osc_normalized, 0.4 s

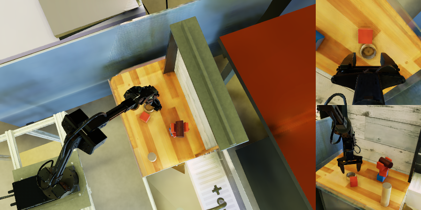R 338 169 48, 0 1 -100, -68 73 0, 55. Camera 308 -54 1069, 6 20 -98, 95 -31 -1

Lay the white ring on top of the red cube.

[-0.006, 0.004, -0.095, 0.003, 0.003, 0.002, -1.00]
